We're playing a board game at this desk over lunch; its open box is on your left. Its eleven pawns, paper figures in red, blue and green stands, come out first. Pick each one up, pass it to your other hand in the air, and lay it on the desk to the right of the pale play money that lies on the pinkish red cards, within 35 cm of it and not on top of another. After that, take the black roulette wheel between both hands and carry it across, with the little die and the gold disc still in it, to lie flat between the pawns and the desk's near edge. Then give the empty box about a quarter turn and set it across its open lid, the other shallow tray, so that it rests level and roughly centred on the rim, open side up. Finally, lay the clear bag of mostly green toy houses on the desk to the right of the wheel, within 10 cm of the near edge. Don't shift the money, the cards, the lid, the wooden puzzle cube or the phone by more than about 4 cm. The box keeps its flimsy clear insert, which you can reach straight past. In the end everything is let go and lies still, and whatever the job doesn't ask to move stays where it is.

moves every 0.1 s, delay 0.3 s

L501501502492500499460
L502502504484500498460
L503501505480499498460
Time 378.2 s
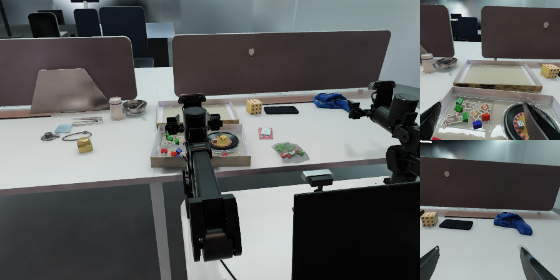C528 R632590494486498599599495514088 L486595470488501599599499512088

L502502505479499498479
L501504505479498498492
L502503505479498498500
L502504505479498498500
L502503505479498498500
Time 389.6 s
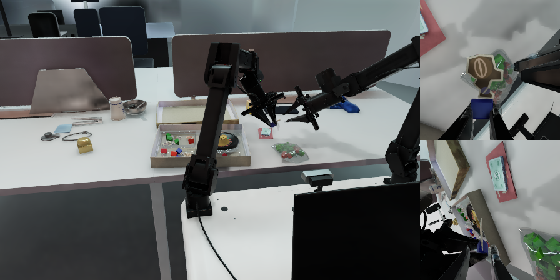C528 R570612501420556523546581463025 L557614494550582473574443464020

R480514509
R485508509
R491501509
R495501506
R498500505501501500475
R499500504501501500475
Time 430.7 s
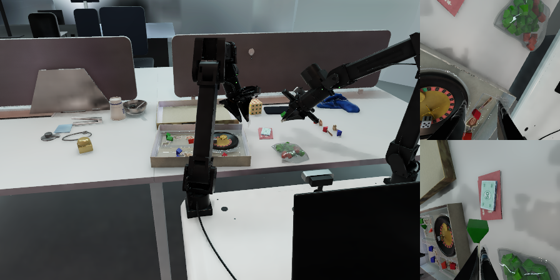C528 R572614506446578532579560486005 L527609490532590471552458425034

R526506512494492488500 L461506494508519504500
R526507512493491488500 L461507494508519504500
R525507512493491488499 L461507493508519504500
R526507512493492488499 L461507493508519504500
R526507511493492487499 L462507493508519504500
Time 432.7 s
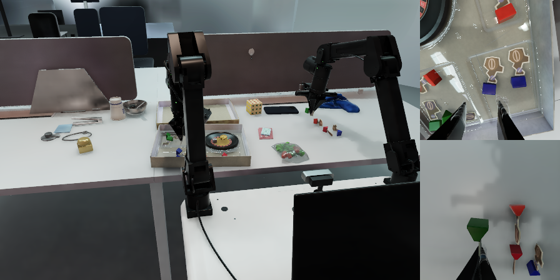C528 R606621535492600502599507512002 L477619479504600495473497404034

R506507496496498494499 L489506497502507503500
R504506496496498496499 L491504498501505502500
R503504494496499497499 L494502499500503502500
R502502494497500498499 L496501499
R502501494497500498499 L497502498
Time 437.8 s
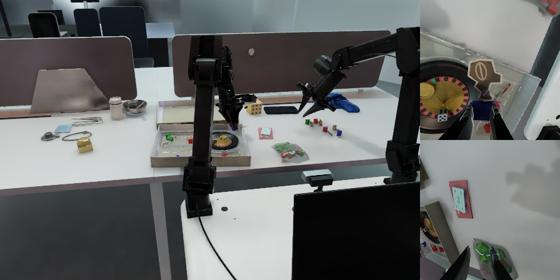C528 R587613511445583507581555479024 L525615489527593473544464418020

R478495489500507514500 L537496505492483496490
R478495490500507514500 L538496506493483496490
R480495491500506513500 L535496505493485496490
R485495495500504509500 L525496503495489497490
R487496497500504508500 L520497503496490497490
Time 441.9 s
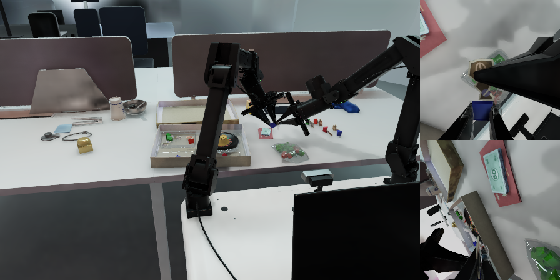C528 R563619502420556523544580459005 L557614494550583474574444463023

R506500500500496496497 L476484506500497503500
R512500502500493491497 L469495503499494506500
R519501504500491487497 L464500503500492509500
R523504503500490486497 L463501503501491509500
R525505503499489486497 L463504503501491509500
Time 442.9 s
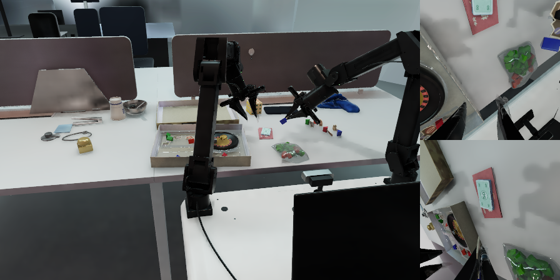C528 R575616509434574513568567471004 L534609496541589482587456477034

R527506503499490485497 L463507504501491510500
R527505503499490486497 L463508503501490509500
R527506503499491486497 L463508502501490509500
R527506502499490485497 L463507503502491509500
R526506503498490485497 L463507503501491510500
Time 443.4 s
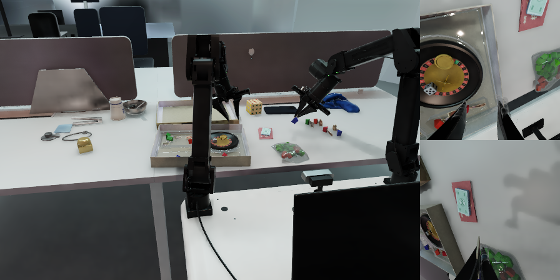C528 R586616514449586506584551482004 L518611496531594488594468489034

R527506503498490486497 L462508502501490510500
R527507502498491486497 L462509502501490510500
R527507502498491486497 L462509502501491509500
R526508503498491486497 L463509502501491509500
R524508502498491487497 L466509502501491509500
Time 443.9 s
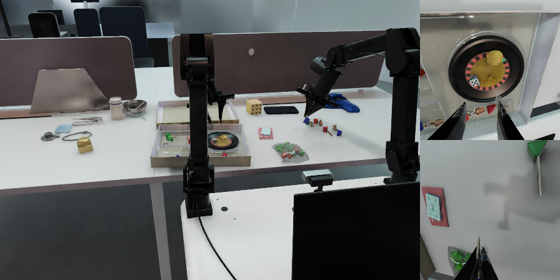C528 R597618518468595501594533494004 L502614497520598493598481503034

R518507499498493490497 L476507502501494507500
R514507498498494491497 L480506501501495506500
R512507499498495492497 L481506501501495506500
R512508499498495492497 L481506501501494506500
R510507497498496493497 L483506501500495505500
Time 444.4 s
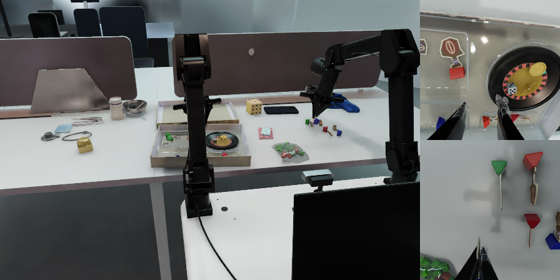C528 R605620521484599499599516505004 L491617497511599496599490513034

R507504496498497496497 L489504500500497504500
R505504496498497496497 L490504500500497504500
R504506496497497495497 L490506500500496504500
R505507496498496494497 L489506501500495505500
R505507495498496493497 L489507500500495505500
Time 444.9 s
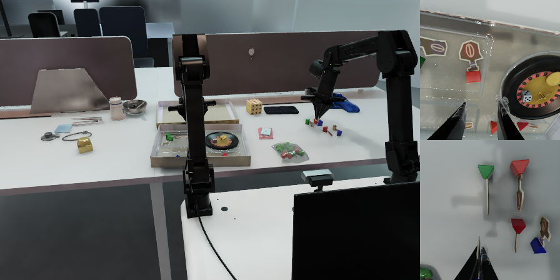C528 R608622522491600499599509510004 L486619497506600497598494518034

R504507495498496493497 L489507500500495505500
R504506495497497495497 L491505500500497504500
R503503495497499498497 L493503501500498503500
R503501495 L495502500
R502501495 L495502500
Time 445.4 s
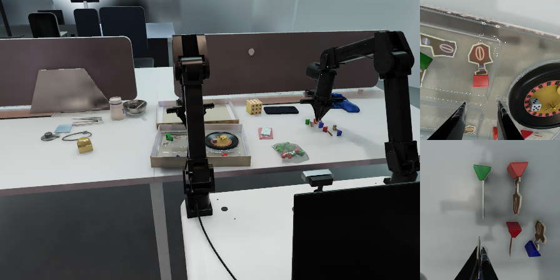C528 R609624523499600499599501515004 L484621497502600498597499523034

R502501495 L495502500
R503501495 L495502500
R502501496 L497502500
R501501498 L498501500
R501501498 L499501499
hold
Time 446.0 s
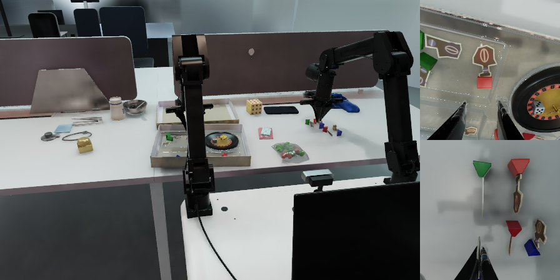C528 R609624522500600498599500515004 L483621497500600498597500524034

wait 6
R500510500 L500513501
R500520500 L500526501
R499521502 L500528502501501500500
R499518503 L500522504
R499512503 L500514504
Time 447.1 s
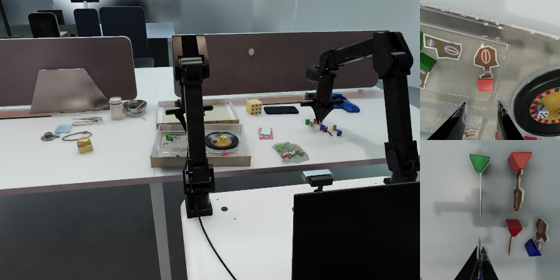C528 R610628521501600496599500515004 L483626497500600497597501524034

R499508503 L500510502
R499505502 L500505501
R499503501 L500502501
R499502501501500500521 L500501501500501500475
R499502502501500500521 L500501500500501500475
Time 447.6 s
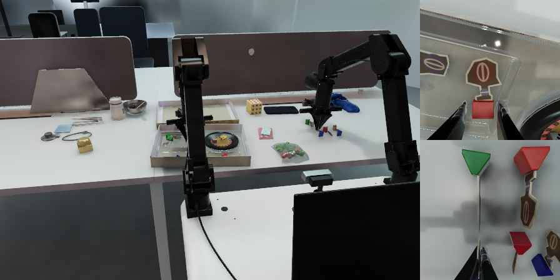C528 R610633521500600497599500515004 L482633497500600498597500524034

R499501501501500500515 L500501500500501500486
L500500500500501500490
L500500500500501500490
L500500500500501500490
hold
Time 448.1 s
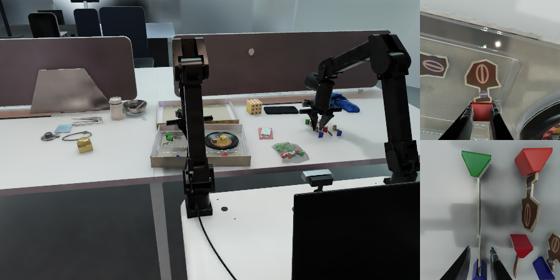C528 R610633521500600497599500515024 L482633497500600498597501524020

R500486500 L500486500
R500472500 L500472500
R495465497500503506500 L512463499499504496490
R491467493499507512500 L524461497499508492490
R485475489498509516500 L536471494498511490490
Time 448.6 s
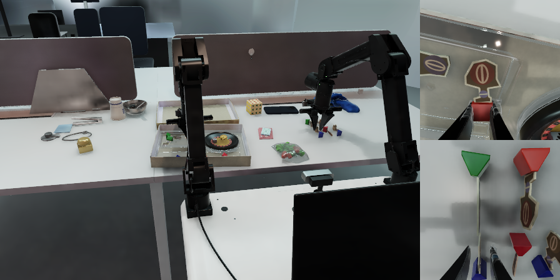C528 R610630522500600497599500515024 L482629498500600498597501523020

R482480488499510516500 L539479494498510490490
R483486489499508513500 L533487495498508492490
R481488490499508513500 L533490496499508492490
R479489490499508514500 L536491496499508492490
R480489491500507513500 L534492497499507492490
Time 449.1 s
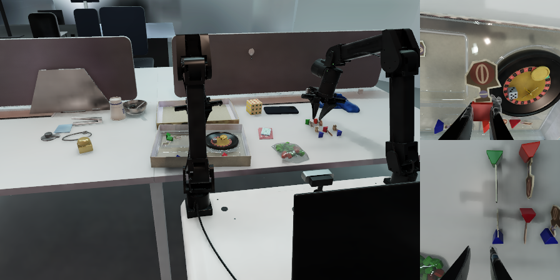C528 R605619518482598498598518504024 L495618497511599496599490510020

R479490491500507513500 L534493497499507492490
R477490489500508514500 L536495496499508491490
R479491490500507513500 L534495496499508492490
R478490491500507514500 L535495497498508492490
R477491491500508515500 L537496497498508492490
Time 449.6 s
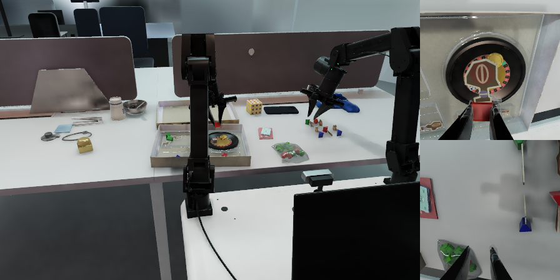C528 R597616512465594500593535492024 L511615496521597493598479498020

R478491492500507513500 L534497496498507492490
R477491492500507514500 L534497496499507492490
R476492491500508515500 L537497496499508491490
R478492492500507513500 L535497497499508492490
R477492494500507514500 L535497498499508491490
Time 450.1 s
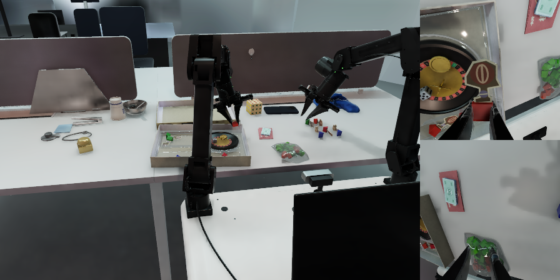C528 R589614507449586505584551481024 L526614495530595488594468487020

R475493493500508515500 L537497497499508491490
R477493493500507514500 L535497496499508492490
R479493495500506513500 L531497497499507492490
R481493497501506513500 L527498498499506492490
R482494497501505512500 L525498498499506492490
